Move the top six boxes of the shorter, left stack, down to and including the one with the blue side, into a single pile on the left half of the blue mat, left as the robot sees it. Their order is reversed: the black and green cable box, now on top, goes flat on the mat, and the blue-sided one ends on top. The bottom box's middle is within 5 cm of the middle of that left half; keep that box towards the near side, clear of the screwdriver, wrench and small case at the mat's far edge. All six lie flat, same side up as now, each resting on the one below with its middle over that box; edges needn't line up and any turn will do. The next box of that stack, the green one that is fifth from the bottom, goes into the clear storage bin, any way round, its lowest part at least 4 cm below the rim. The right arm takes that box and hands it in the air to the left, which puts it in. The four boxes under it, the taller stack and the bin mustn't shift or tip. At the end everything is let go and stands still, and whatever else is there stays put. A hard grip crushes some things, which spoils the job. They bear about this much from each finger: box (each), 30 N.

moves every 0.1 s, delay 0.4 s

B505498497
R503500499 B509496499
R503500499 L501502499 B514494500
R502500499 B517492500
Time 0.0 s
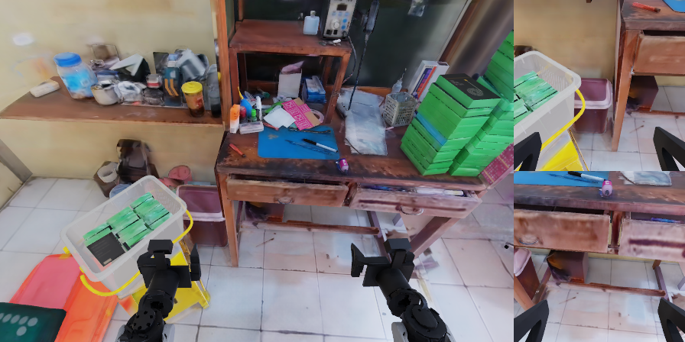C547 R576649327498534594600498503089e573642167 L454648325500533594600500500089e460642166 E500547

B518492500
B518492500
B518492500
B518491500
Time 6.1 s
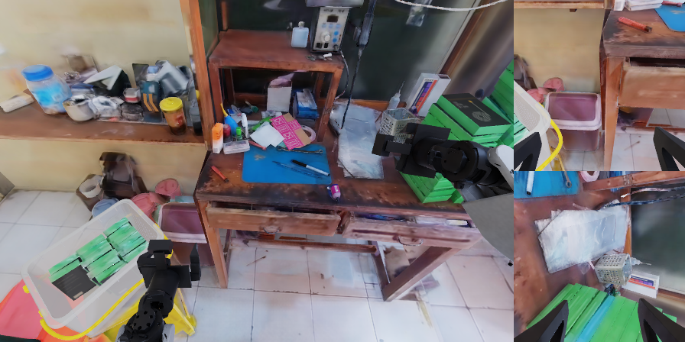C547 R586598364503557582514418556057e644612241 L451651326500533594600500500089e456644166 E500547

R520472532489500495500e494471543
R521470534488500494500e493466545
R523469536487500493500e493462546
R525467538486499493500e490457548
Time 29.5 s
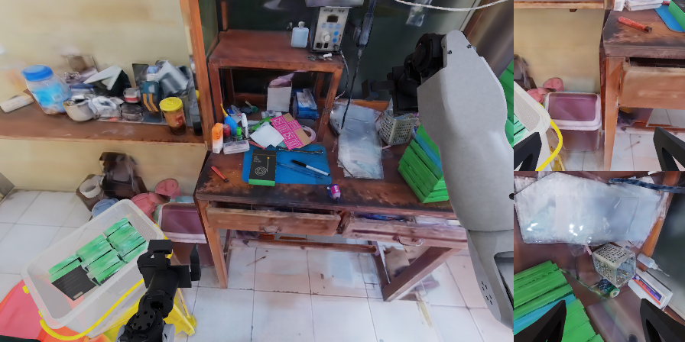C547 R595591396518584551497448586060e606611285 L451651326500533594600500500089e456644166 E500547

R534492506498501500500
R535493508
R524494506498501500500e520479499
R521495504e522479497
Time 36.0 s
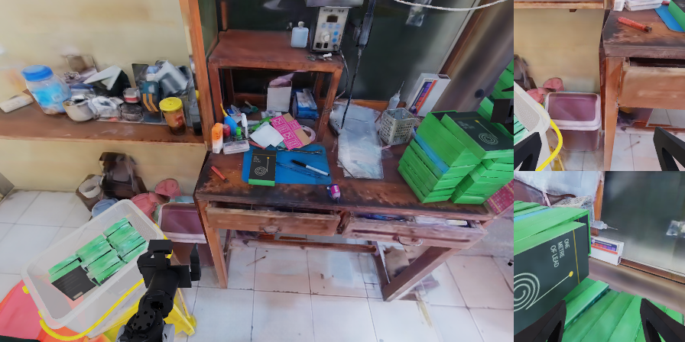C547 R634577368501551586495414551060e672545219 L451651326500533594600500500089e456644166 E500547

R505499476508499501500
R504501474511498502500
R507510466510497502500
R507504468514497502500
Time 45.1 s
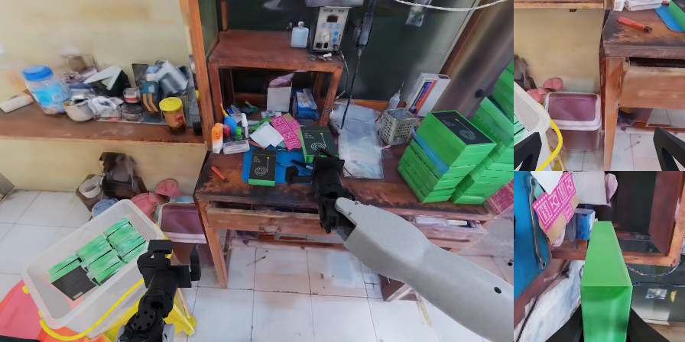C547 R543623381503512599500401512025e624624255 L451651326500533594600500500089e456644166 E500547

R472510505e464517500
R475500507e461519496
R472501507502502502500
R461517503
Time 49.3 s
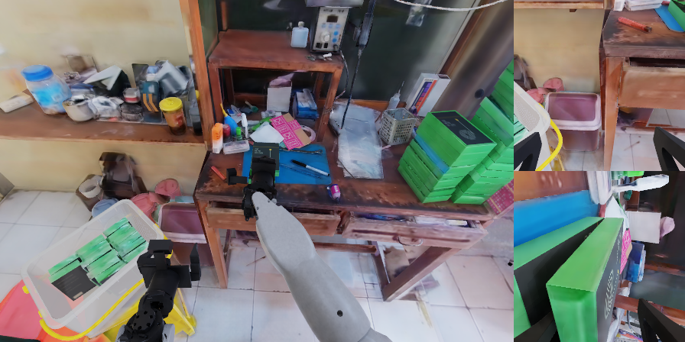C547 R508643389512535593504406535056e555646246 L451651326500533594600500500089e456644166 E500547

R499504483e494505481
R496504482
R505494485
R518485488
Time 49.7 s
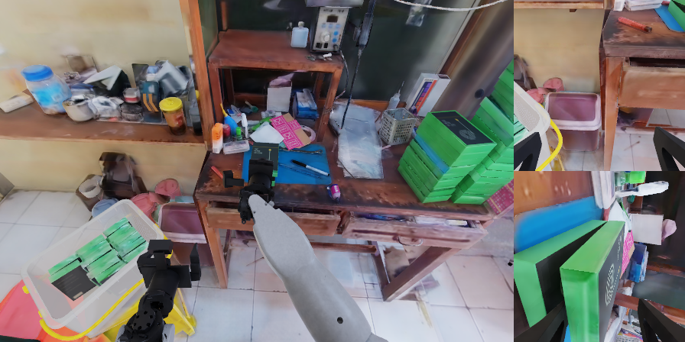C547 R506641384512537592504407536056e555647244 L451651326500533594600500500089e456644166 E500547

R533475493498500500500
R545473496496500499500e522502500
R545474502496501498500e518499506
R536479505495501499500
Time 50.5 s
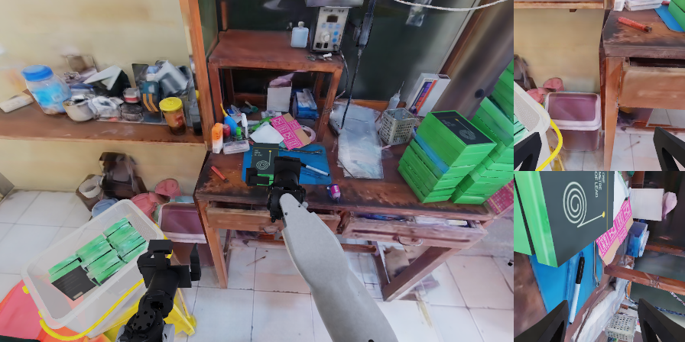C547 R523631377513543589504410543056e563649239 L451651326500533594600500500089e456644166 E500547

R531480509494500499500
R530481509493500499500
R532480509494500498500
R533479510494500498500
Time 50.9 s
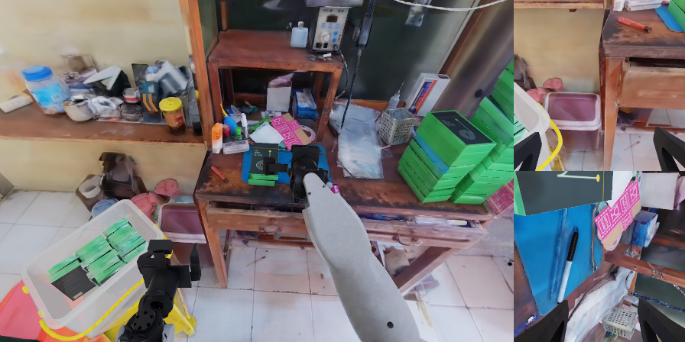C547 R535626380513553584502415553056e569647247 L451651326500533594600500500089e456644166 E500547

R532481509493500499500
R532481509493500499500
R532480509494500499500
R532482510493500498500
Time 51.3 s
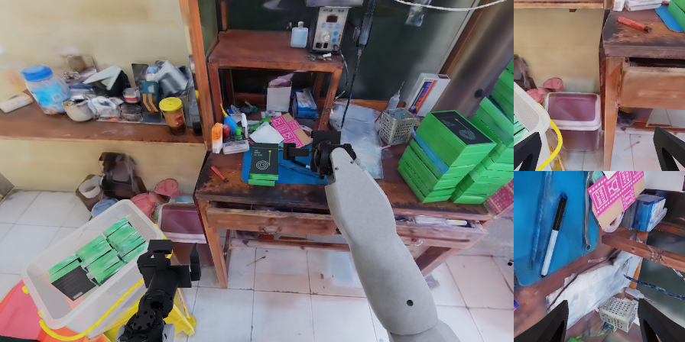C547 R548619383514560579500421561056e575643255 L451651326500533594600500500089e456644166 E500547

R533483510493501498500
R533481510493501499500
R533481509493500499500
R533481509494500498500
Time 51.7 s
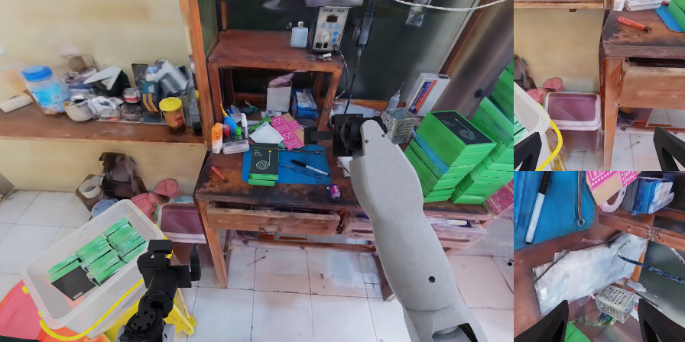C547 R560612386514567572499427568056e581638263 L451651326500533594600500500089e456644166 E500547

R533481509494501498500
R533482509493501499500e524476520
R533481509493500499500e526474520
R537479509493501498500
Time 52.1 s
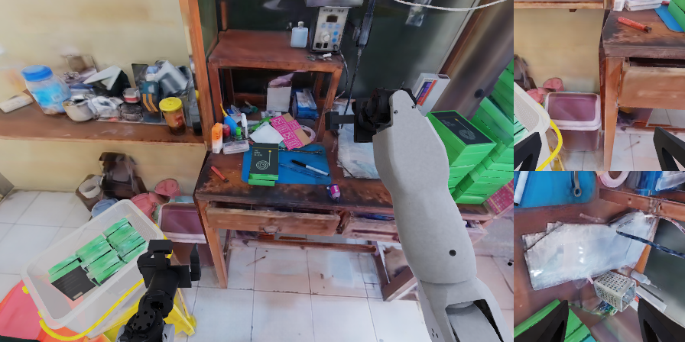C547 R573606390516574565498434575056e587631272 L451651326500533594600500500089e456644166 E500547

R535480509493501498500
R532481509493500499500
R532482509493500499500e524472515
R535483509494501499500e528471512
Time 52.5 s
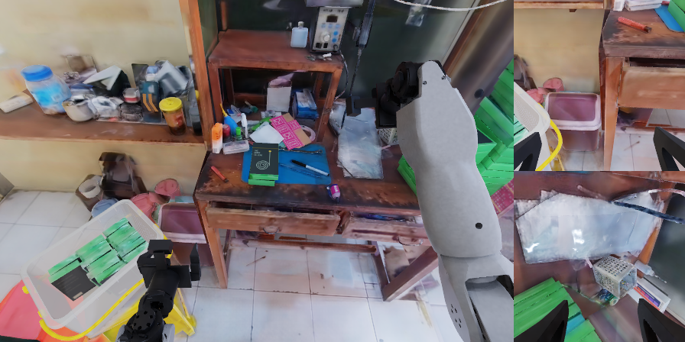C547 R586599393517580558497442581056e595622279 L451651326500533594600500500089e456644166 E500547

R542482508494502498500
R539487508496501499500
R540490509497501498500
R535494508
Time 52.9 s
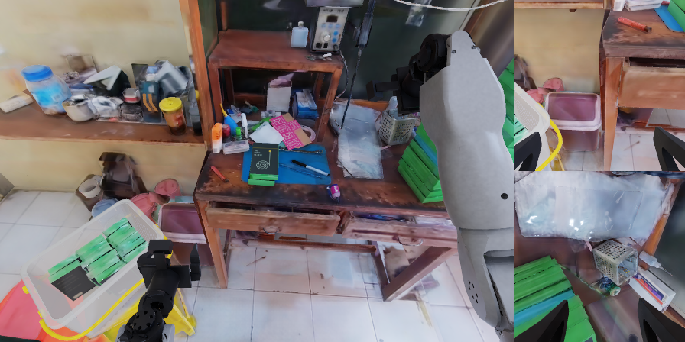C547 R598593397518585550496450587056e601613285 L451651326500533594600500500089e456644166 E500547

R521498505e518485500
R516500504e520486498
R521499504
R523498504
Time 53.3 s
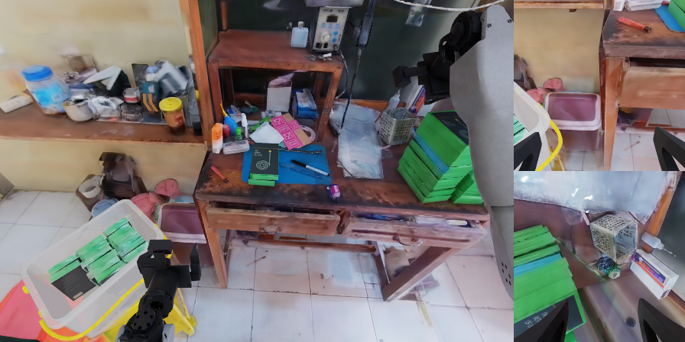C547 R613587401520587546496454589056e611603288 L451651326500533594600500500089e456644166 E500547

R518497503
R512499503e515488498
R509500502e516487497
R511498499
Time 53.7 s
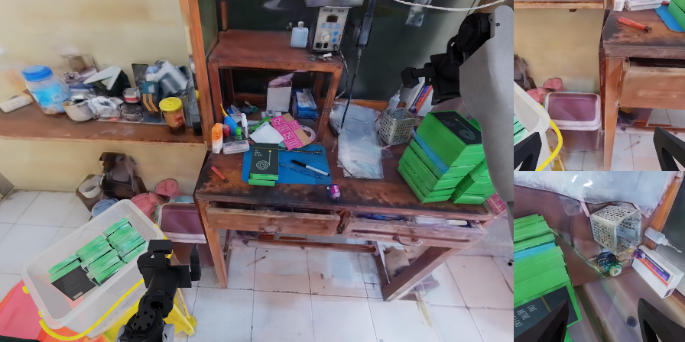C547 R620589403520587544496456590056e616599288 L451651326500533594600500500089e456644166 E500547

R510497500
R508499501
R508500502e512489498
R508500501e514488497
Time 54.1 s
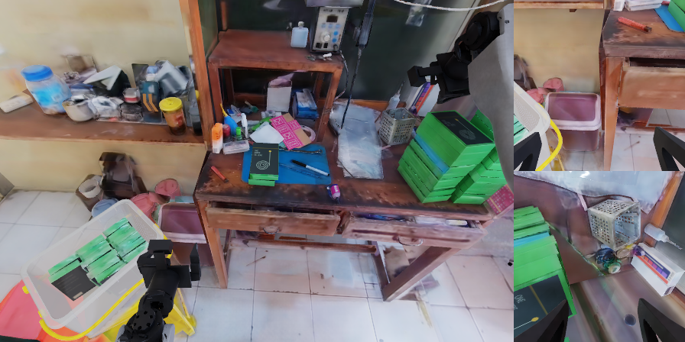C547 R624589404520588544495456590056e620596287 L451651326500533594600500500089e456644166 E500547

R511497499
R507497499
R502498500
hold
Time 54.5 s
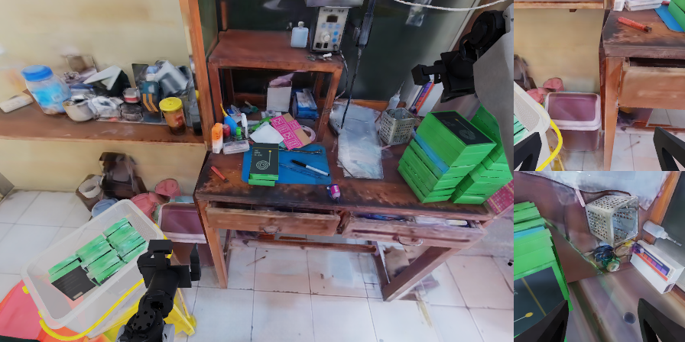C547 R626589405519588544495456590056e622594287 L451651326500533594600500500089e456644166 E500547

hold
hold
hold
R501503506
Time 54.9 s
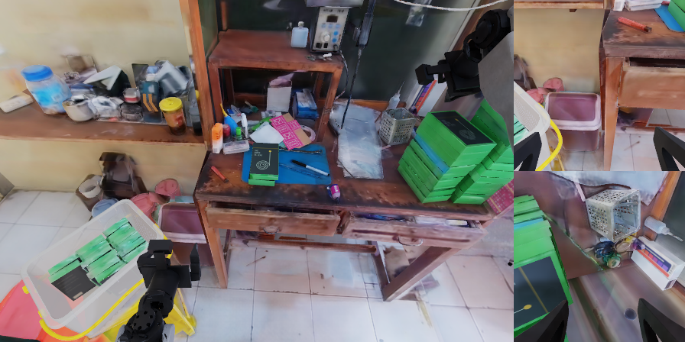C547 R628588405520587544495456590056e625592286 L451651326500533594600500500089e456644166 E500547

R502506512499499501500
R502512518
R501517521e494491509
R498522513e499497503
R500523504
R503519495
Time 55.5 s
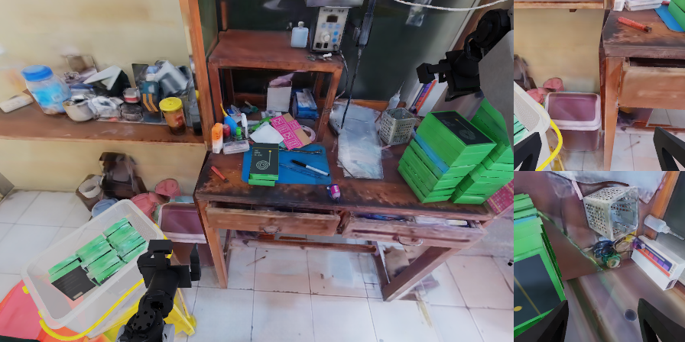C547 R630590408519588544497456590056e624591288 L451651326500533594600500500089e456644166 E500547

R503519489
R504513482
R504505479
R504500476e523501480
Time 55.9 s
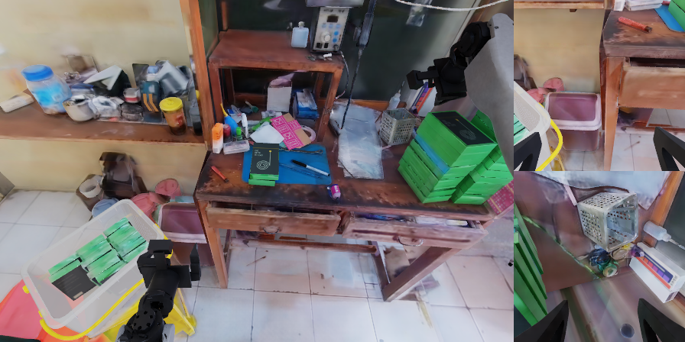C547 R630597413519588544495456590056e622591289 L451651326500533594600500500089e456644166 E500547

R505500476e525499479
R509499475
R507502476
R503498483
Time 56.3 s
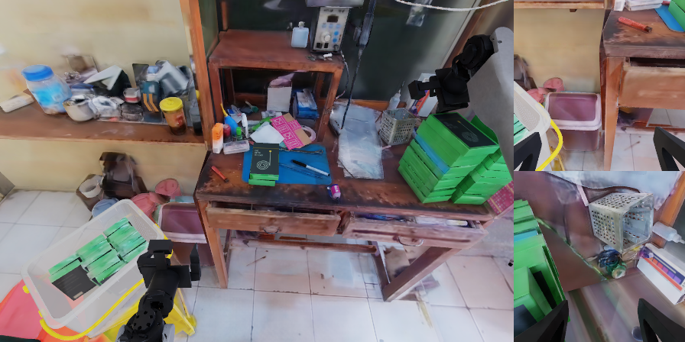C547 R630601407519588544496456590056e627595283 L451651326500533594600500500089e456644166 E500547

R501493490e513490493
R500478497e511481502
R502464500
R502460495506499501500
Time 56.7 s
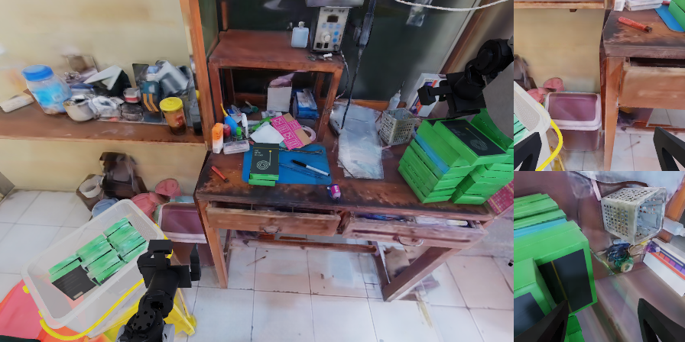C547 R632599399519587545496455589056e634594276 L451651326500533594600500500089e456644166 E500547

R499466486511498502500
R499484471514497502500e535500455
R501497464515496502500e541503441
R503504472509497501500e529502455
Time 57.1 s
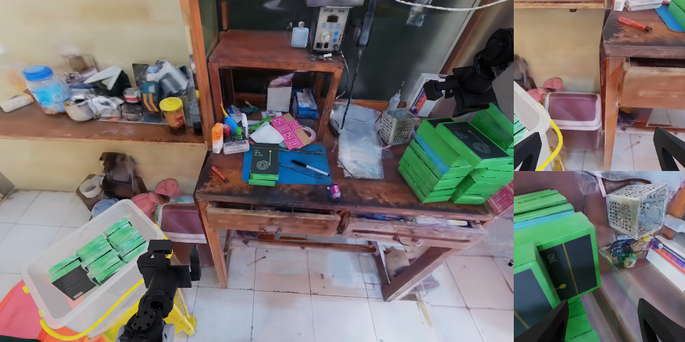C547 R632592397519588544496456590056e638590275 L451651326500533594600500500089e456644166 E500547

R503502474509498501500e523503460
R501500478508498500500
R499500479508498500500
R499502480507498501500
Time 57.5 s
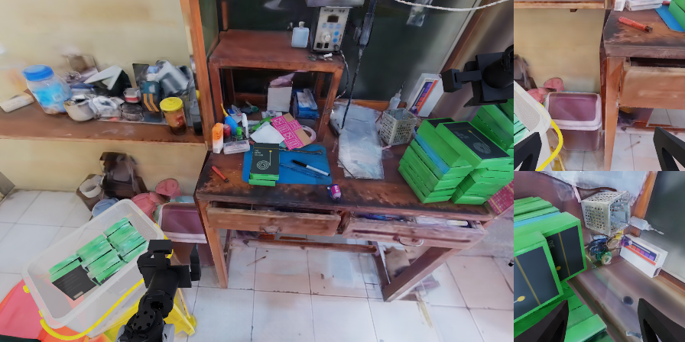C547 R631583389513579560495440580056e647590264 L451651326500533594600500500089e456644166 E500547

R499506485503499501500
R500508486503499500500
R499504486506498501500
R499504486504498500500
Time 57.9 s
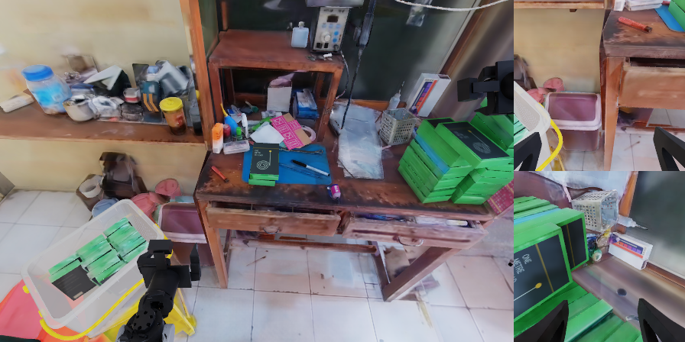C547 R632580382510570571494429570056e654591251 L451651326500533594600500500089e456644166 E500547

R501509486502499500500
R499507486504498501500
R499504486504498501500
R499508486503498500500
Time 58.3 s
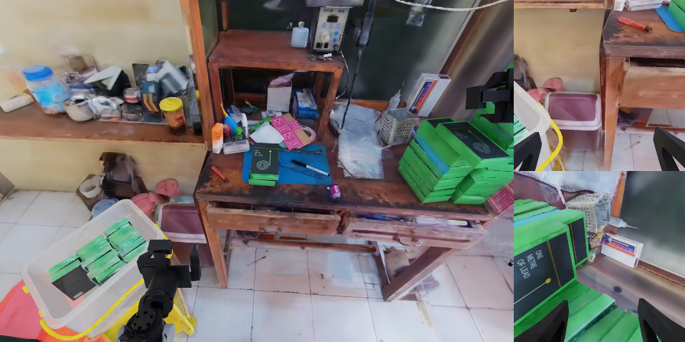C547 R632579377508564577494424564056e658591242 L451651326500533594600500500089e456644166 E500547

R499509486503498500500
R499510485503498501500
R499511486502498501500
R498512486503498501500
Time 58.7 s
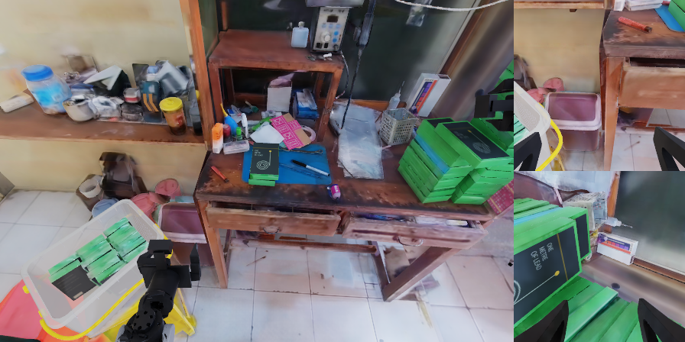C547 R633579373506559581495419559056e660591234 L451651326500533594600500500089e456644166 E500547

R498512485504498501500
R498512487502498501500
R498514485503498501500
R499508486504499501500
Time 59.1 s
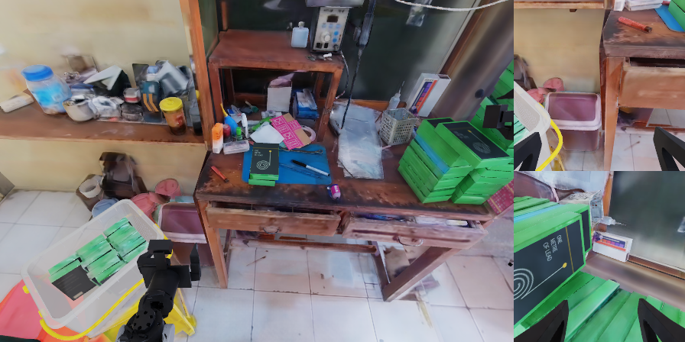C547 R634580368505553585495416553056e661593226 L451651326500533594600500500089e456644166 E500547

R500508482506498501500
R500512483505498501500
R500518477506498502500
R501513481505498502500
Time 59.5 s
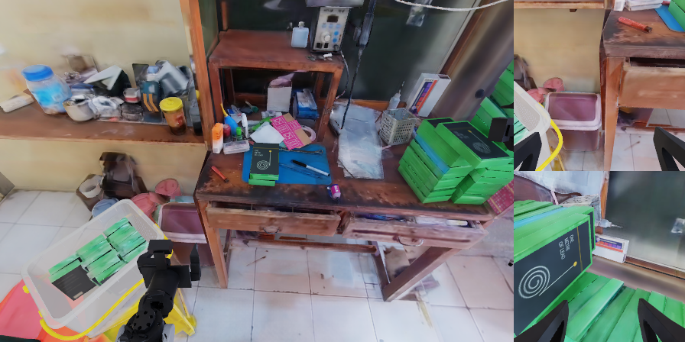C547 R635581363503547588495412548056e659599218 L451651326500533594600500500089e456644166 E500547

R501513477506498502500e483521468
R502515473509497502500e477525461
R502510478507498501500
R502521475506498503500
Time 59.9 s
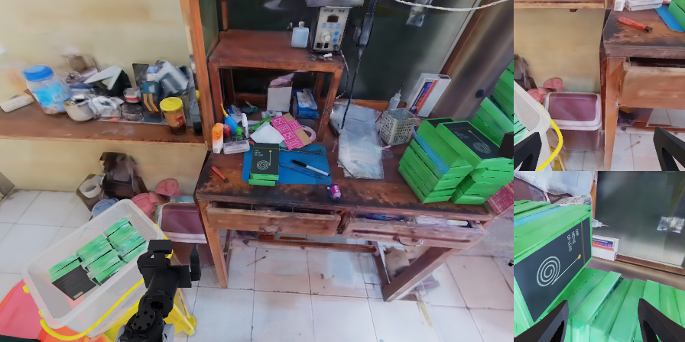C547 R636583356500538592496408538056e654608209 L451651326500533594600500500089e456644166 E500547

R501524482510497502500
R505528487513498503500
R500528493505498503500
R502525499503499502500
